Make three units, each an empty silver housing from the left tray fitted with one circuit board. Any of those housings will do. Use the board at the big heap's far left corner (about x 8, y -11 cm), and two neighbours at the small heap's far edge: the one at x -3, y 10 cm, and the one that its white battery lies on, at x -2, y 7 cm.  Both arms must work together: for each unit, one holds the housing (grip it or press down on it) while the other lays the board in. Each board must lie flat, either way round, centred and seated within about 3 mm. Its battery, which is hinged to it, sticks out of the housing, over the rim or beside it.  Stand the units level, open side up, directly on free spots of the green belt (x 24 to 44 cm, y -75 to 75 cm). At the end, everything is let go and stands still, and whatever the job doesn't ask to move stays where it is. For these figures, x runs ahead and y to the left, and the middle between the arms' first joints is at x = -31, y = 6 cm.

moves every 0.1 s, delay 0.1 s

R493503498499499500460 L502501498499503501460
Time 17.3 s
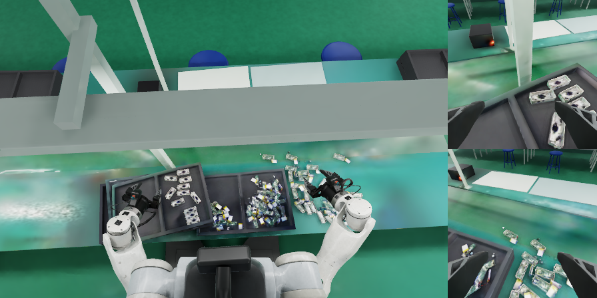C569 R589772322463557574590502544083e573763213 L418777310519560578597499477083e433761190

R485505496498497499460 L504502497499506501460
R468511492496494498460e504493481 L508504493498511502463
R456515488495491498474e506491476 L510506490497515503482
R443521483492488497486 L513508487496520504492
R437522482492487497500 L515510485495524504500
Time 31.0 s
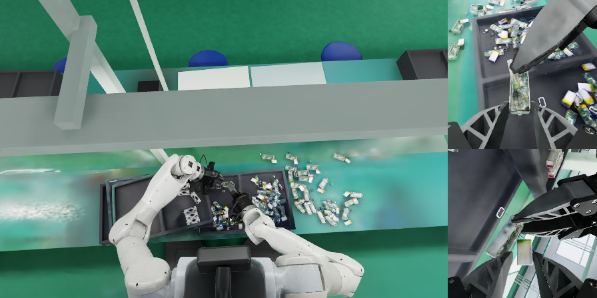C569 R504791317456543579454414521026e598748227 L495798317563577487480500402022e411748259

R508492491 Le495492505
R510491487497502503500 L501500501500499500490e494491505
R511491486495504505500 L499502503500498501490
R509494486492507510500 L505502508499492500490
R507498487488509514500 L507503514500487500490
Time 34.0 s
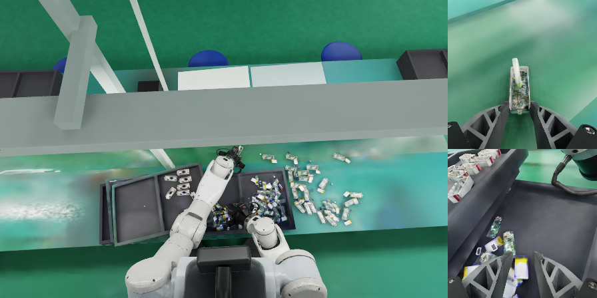C569 R500811294442564551577523559026e565756190 L513831367534576555584501446022e463754263

L495502501
L495502501
L495502501
L495502501
L496502501
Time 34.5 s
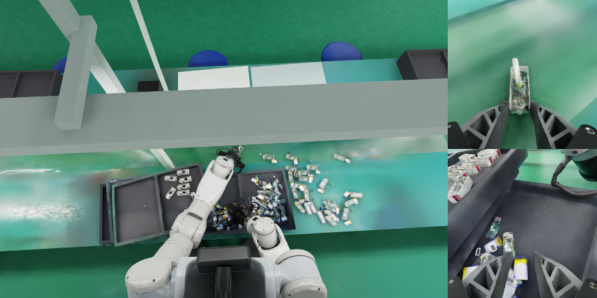C569 R500811294442564551577523559026e565756190 L513831367534576555585501447022e463754263

L496502501
L496502501
L496502501
L496502501
L496502501
L496502500500499501514
L496502500500499501510
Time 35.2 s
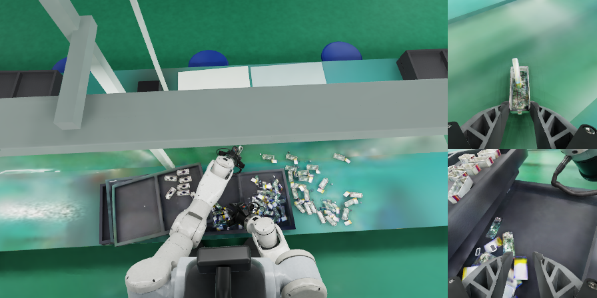C569 R500811294442564551577523559026e565756190 L513831367534576555585501447024e463754263

L497501500500500501508
L500497502
L500498502
L501498502
L501497501
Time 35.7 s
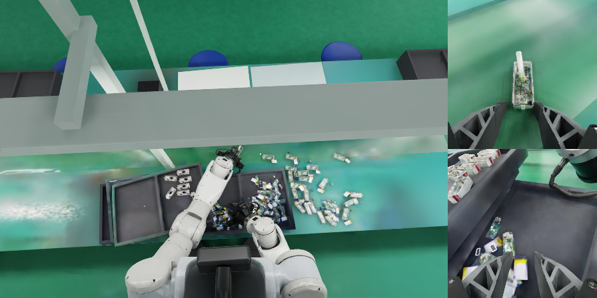C569 R500811294442564551577523559026e565756190 L512832366533577555585501447031e463755263

L501497501
L500494499
L498491497
L497480493
L496470490
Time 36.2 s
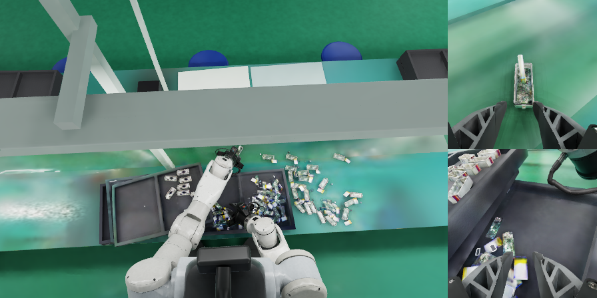C569 R500811294442564551577523559026e565756190 L511828365532578554585502447031e460757259

L494457486
L492448483
L489445478502502499500
L486447474502504499500
L479456467502508499500
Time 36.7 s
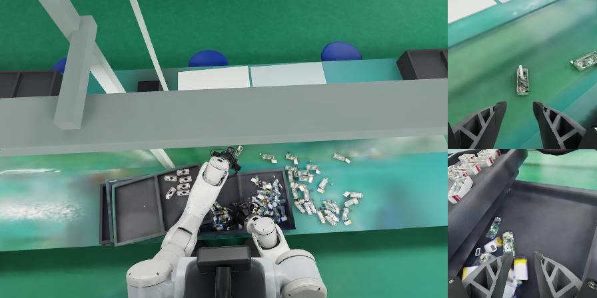C569 R500811294442564551577523559026e565756190 L505806355533577554583503444031e453764247

L473461457499510498500e510512457
L460469449499513499500e478513462
L458474445500516498500e454511467
L457480449501517500500
L463482451501518500500
